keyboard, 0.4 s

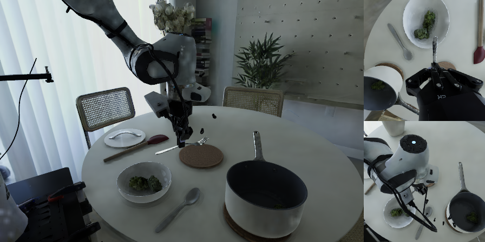R -9 345 629, -2 100 7, -38 -7 92, 8. Camera 487, -1 39 92, 100 1 0

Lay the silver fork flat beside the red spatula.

> a5 f25 w110 k1 q5 l1 x8
